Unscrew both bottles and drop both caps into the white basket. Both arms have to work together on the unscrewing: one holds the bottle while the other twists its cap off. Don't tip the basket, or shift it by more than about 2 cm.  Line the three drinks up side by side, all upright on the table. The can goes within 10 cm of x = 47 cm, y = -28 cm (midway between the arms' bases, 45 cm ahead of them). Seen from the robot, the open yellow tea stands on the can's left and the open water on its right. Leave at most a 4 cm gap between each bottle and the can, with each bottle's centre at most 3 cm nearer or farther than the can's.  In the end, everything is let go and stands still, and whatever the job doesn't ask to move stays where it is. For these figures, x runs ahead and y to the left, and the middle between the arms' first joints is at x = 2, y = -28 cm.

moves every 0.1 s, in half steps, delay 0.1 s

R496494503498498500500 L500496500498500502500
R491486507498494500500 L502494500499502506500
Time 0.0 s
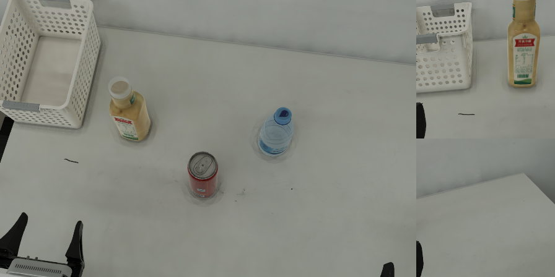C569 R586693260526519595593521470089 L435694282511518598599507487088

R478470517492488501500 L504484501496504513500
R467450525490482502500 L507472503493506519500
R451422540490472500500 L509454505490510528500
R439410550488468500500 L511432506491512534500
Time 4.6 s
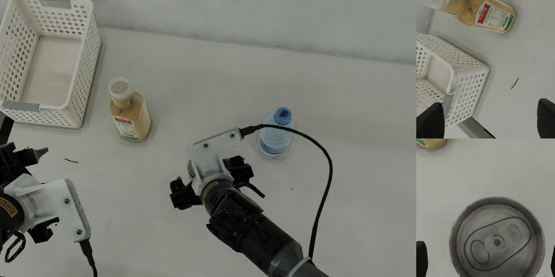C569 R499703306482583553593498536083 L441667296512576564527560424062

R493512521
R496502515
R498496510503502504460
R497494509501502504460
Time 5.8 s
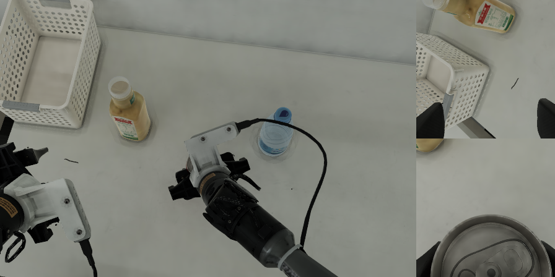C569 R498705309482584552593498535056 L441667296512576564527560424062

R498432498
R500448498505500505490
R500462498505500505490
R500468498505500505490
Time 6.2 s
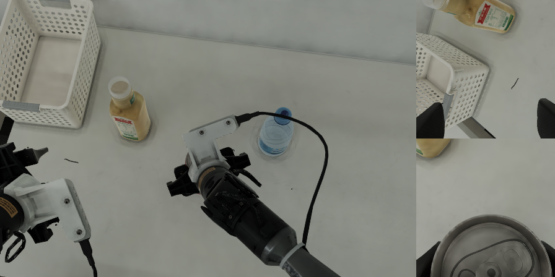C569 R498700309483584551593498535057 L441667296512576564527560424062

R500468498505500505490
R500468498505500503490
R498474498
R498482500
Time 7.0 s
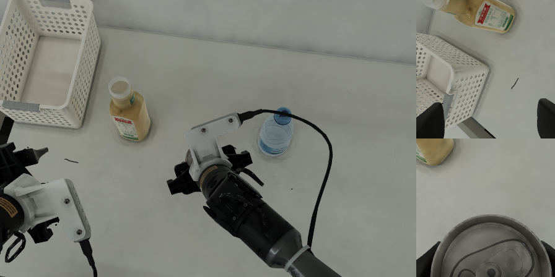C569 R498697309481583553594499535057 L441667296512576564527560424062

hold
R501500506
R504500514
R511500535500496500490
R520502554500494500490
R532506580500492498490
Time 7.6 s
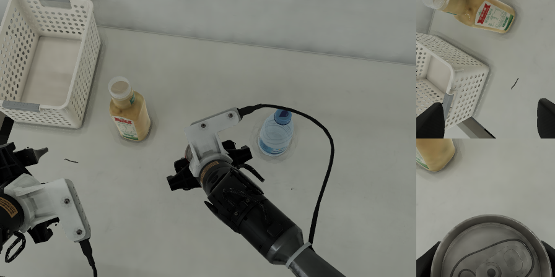C569 R498695312480582553593499537057 L441667296512576564527560424062

R537504598500492498490
R541504607500490500490
R543504611498490500490
R547506608498490502490
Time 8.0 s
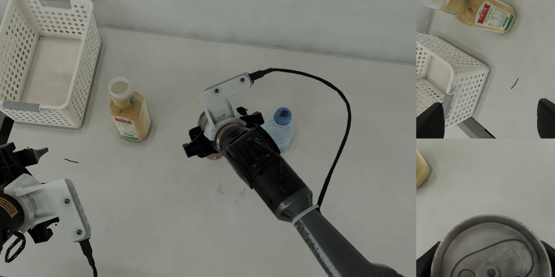C569 R505696330479583552591497542057 L441667296512576564527560424062

R550506604498492502490
R550512589499494504490
R548516578499494506490
R539522555501496506490
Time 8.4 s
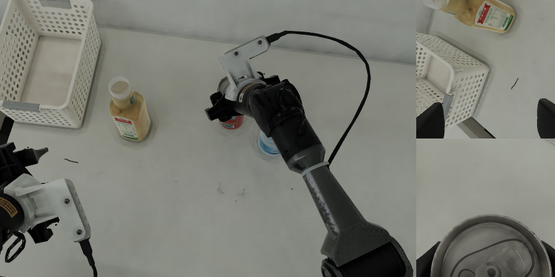C569 R513700345478584550589496545057 L441667296512576564527560424062

R528524538501498508490
R511520521501498508490
R498512514503500510490
R491504509505500509490
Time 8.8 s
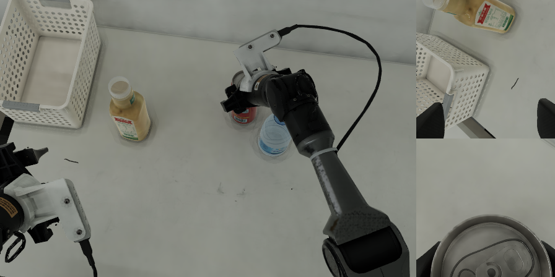C569 R519706351478585548588496547057 L441667296512576564527560424062

R493506505503502510490
R494506501501502508490
R496506499499502508490
R495504497497502509490
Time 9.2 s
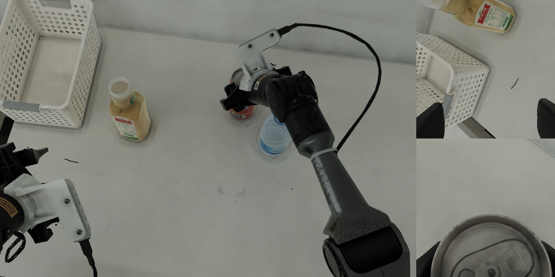C569 R519706352477583550588496547057 L441667296512576564527560424062

R495506497497502507490
R495506497497502507490
R495504497497502507490
R495504497497502507490
R497504496
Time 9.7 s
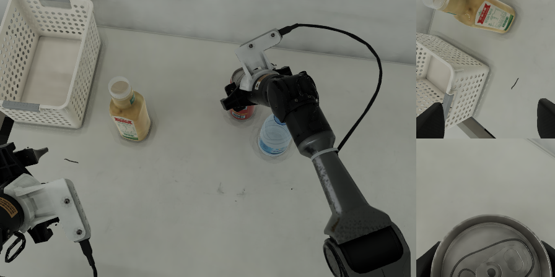C569 R519706353476583550588497547057 L441667296512576564527560424062

R497504496
R497504496
R497504496
R497504496
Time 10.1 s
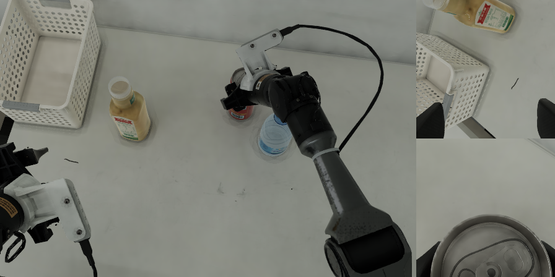C569 R519706352475583550589499546057 L441667296512576564527560424062

R498504498
R498504498
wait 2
R500502498500500500519
R500502498500500500519
R500502498500500500516
hold
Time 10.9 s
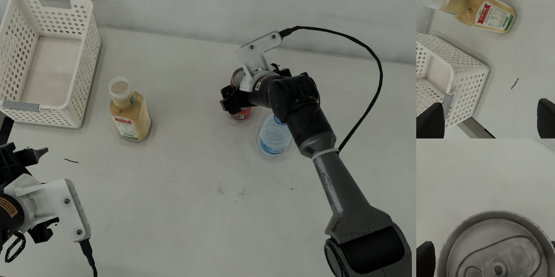C569 R518707352474583549588500547073 L441667296512576564527560424062

R503496504
R505496503
R505496503
R502498502
R504498501
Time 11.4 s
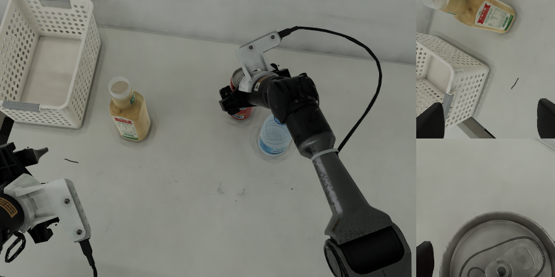C569 R518707352474583550588500547074 L441667296512576564527560424062

R504496499
R504496499
R507484493
R512474484
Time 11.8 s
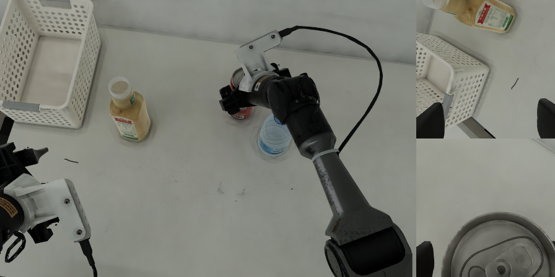C569 R518706352474583550588500547074 L441667296512576564527560424062

R516458473
R519446467
R511438464502500500500
R498434462506498499500
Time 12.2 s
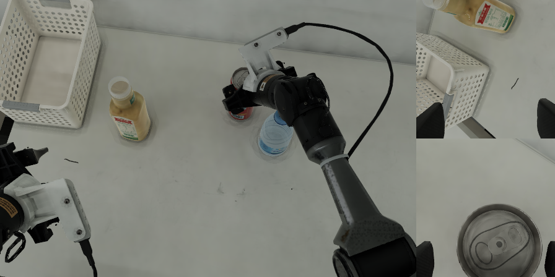C569 R519697348473581552588499547074 L441667296512576564527560424062

R471440466516498502508
R445448468523496503508
R415470473533492505509
R397488477540490508506
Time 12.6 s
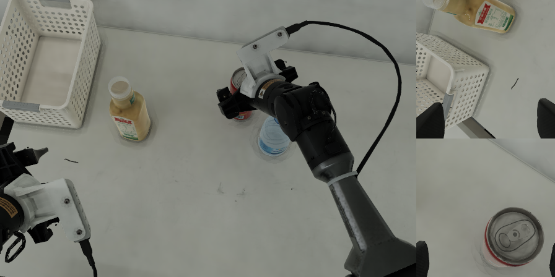C569 R515686343471575559588496548082 L441667296512576564527560424062

R393516476540486512505
R391536472539484514500
R398550465535478519500
R403556460534474523500
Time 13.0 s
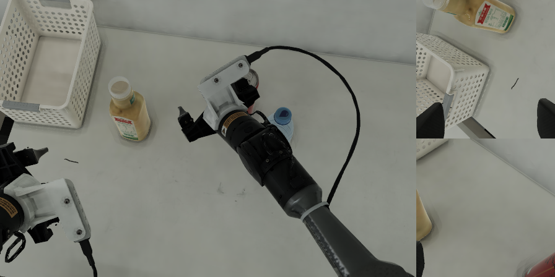C569 R495691335460559570583492555088 L441667296512576564527560424062

R417546462530472524500
R441524475519478519500
R439524471514474522500
R443524468511472521500
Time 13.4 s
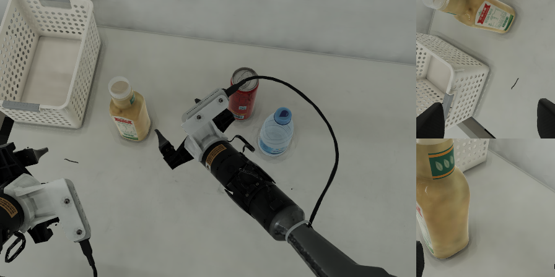C569 R486696330447546571578494562088 L441667296512576564527560424062

R442526466511472521500
R456520474507480517500
R465512481506484513500
R476508487503490508500
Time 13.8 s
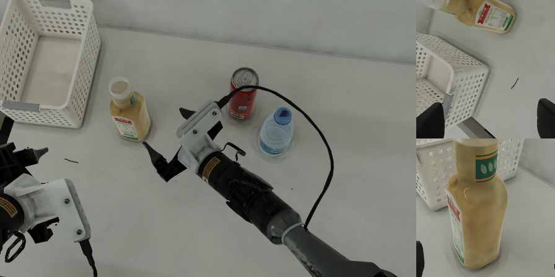C569 R480698325435536567571498570088 L441667296512576564527560424062

R485508494501494504500
R487512496
R488512498
R490512498
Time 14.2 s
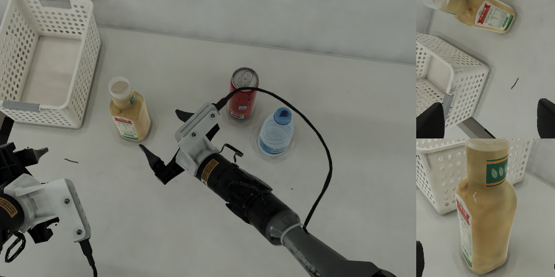C569 R479698324433535566570499572088 L441667296512576564527560424062

R490512498
R491508497
R494504499
R496500501
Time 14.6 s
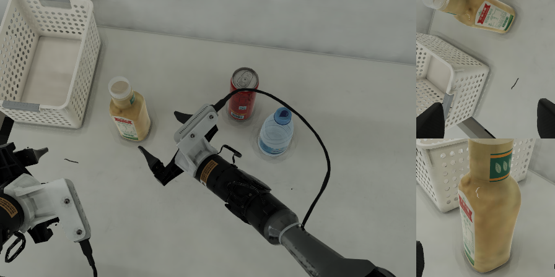C569 R478700324432535565569500572088 L441667296512576564527560424062

hold
R498496502
R498496502
R500496502
R500496502
R500496500
R500496502
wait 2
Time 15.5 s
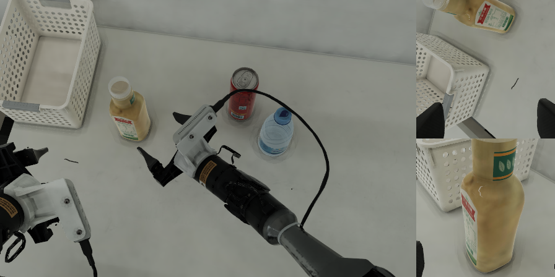C569 R478700324432535564568500573088 L441667296512576564527560424062

hold
hold
R492510513502492502500
R484520525505486503500
R474536542505476507500
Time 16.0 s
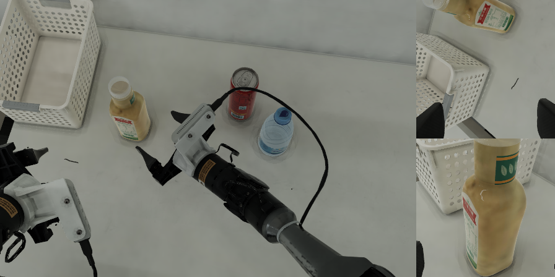C569 R476700325430533563566499575088 L441667296512576564527560424062

R470546553505472509500
R475542548503474508500
R464536544505480509500
R454528545505488509500
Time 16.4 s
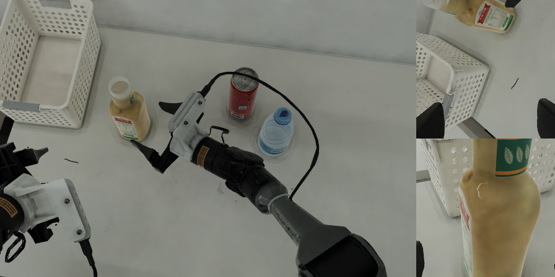C569 R471708332419528552554499584088 L441667296512576564527560424062

R465514534503494510500
R462506532501500506500
R453496534501502506500
R456490533501504504500
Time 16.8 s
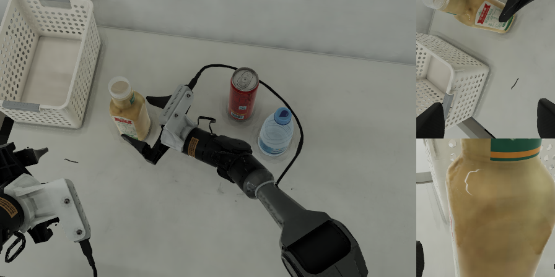C569 R464713338415523548549499587088 L441667296512576564527560424062

R466490527498506500500
R485492521498508500500
R498488516498510500500
R509486517498510500460
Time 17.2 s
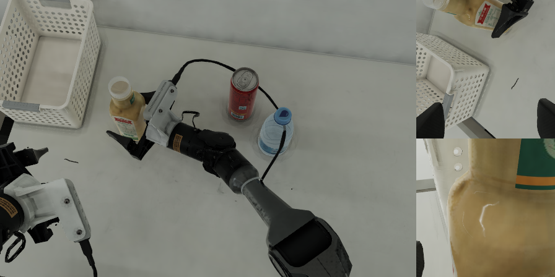C569 R457714340414522545546499589088 L441667296512576564527560424062

R511486517498510500460
R508484515498510500460
R506484511498510500460
R506486511498508500460
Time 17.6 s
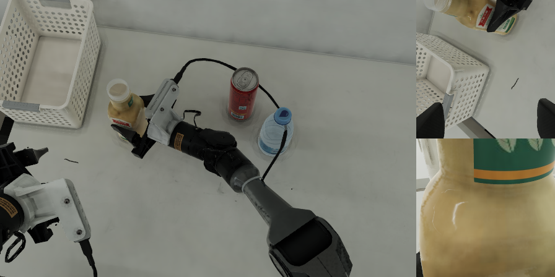C569 R457714341414522547548500588065 L441667296512576564527560424062

R506486511500506500460
R505470507
R505452505
R507432505
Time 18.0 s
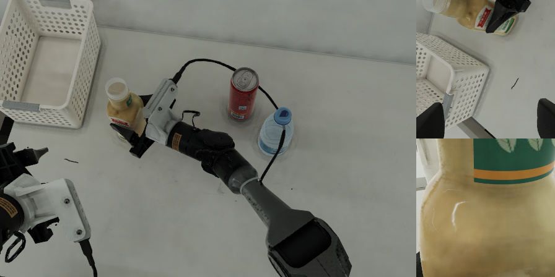C569 R457714341416524548550500587065 L441667296512576564527560424062

R505414503
R502418500505498505490
R498420500509498509490
R498422500512496510490
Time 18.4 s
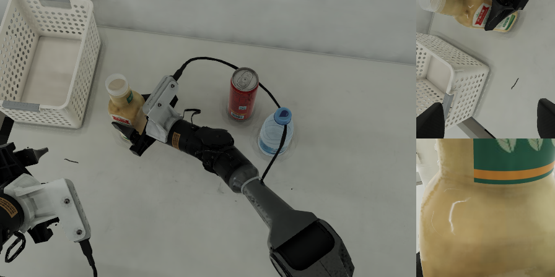C569 R458714341418529549552502585065 L441667296512576564527560424062

R498424502511496508490
R498426502511498508490
R498426502512498510490
R496432503511498508490
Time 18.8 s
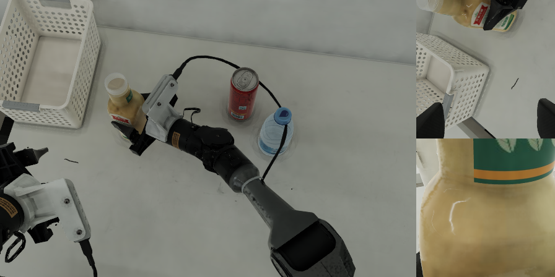C569 R458711341418529549552501586065 L441667296512576564527560424062

R498452502507498507490
R498474500503498506490
R498494498
R497506496
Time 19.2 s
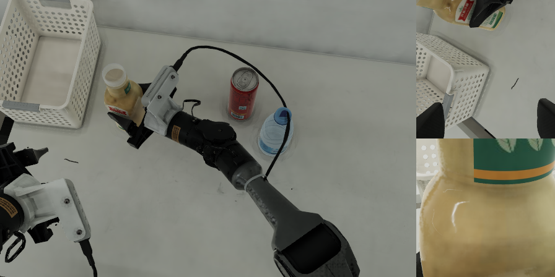C569 R458703342416523550551499586065 L441667296512576564527560424062

R498506498
R498506498
R501506494500502500490
R504508489502504500490
R511510478506510497490
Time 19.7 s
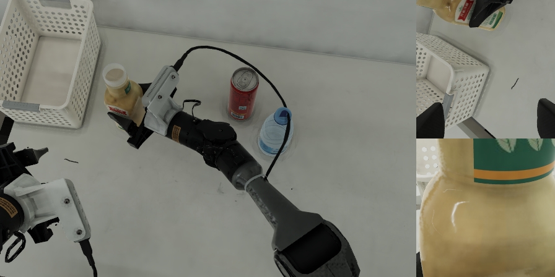C569 R458704342417523550552500586065 L441667296512576564527560424062

R516508469510516497490
R525508464517522493490 L502498502
R528506459523526492490 L503498504500502500500
R529506467531526491490 L512492514498506502500
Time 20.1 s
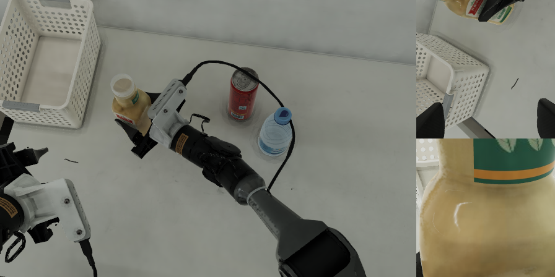C569 R463705338423523560561495579065 L441667296512576564527560424062

R529504475537526490490 L522488527497512505500
R522496486543522491490 L541486546493520507500
R522490497547520493490 L555488556490526512500
R518482501548516495490 L571498568486532514500
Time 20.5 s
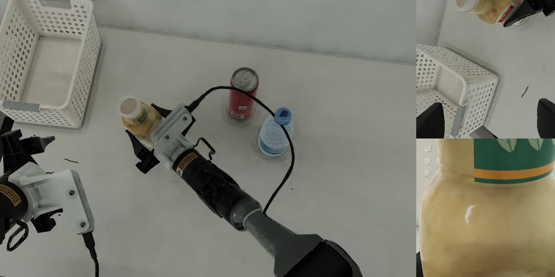C569 R468709335436521574571480568065 L445663300515576564520561423062

R514482502546514497490 L580506575482534517500
R508490497538510496490 L577520567483534519500
R503496491532506495490 L571534556481532519500
R496496486524500496490 L556544538483528519500
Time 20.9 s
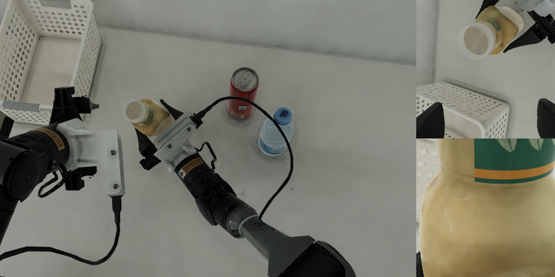C569 R473708338445509583577468555065 L460665315520583552498553415062

R490494485520496497490 L544544526484524517500
R488492486518494497490 L526534510488516512500
R488490486518492497490 L512524500491510509500
R486492486518492499490 L503510491495506507500
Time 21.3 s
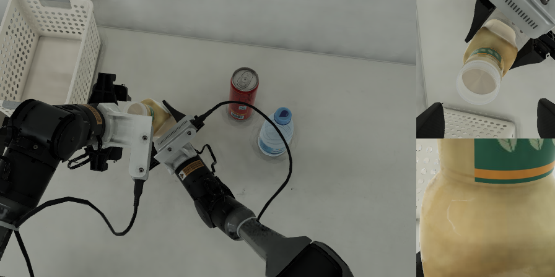C569 R473708337446508584578467553065 L466672320520588544487547413062

R488490486516492500490 L498500488497504505500
R490490489512494500490 L494494487
R493492493508496499490 L494494487
R497494496 L494494487
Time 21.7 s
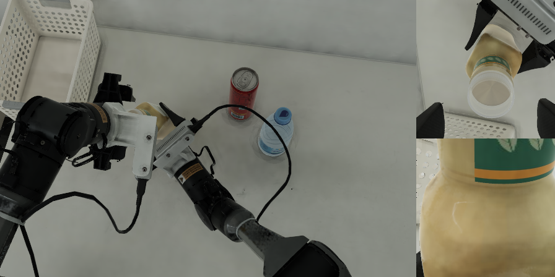C569 R472708336443503582576463554065 L467674320520588543485546412062

L494494487
L494494489
L495494491
L495494495
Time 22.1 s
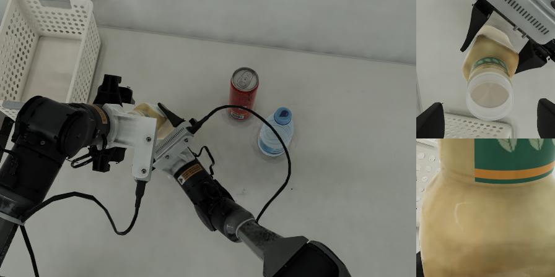C569 R471707335443502582575462554065 L467674319519589541484544411062

L497494496
L500496498
L500498498
hold
